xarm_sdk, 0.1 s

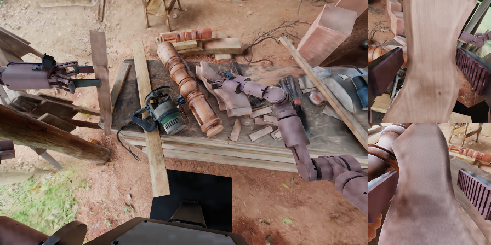R 667 -59 110, 60 63 -49, 71 -70 -3, 69. L 405 299 402, 36 -87 -35, -84 -46 30, 66. Camera 143 -14 740, 38 11 -92, 13 -99 -7
right.set_servo_cartesian([667.2, -59.4, 110.4, -176.4, -60.6, 42.3])
right.set_gripper_position(724)
left.set_servo_cartesian([405.0, 298.7, 402.2, 140.1, -62.6, -24.4])
left.set_gripper_position(687)

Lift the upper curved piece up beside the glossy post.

right.set_servo_cartesian([664.9, -55.0, 147.8, -171.6, -69.7, 40.0])
right.set_gripper_position(294)
left.set_servo_cartesian([347.1, 288.6, 359.0, 131.9, -61.7, -27.7])
left.set_gripper_position(262)
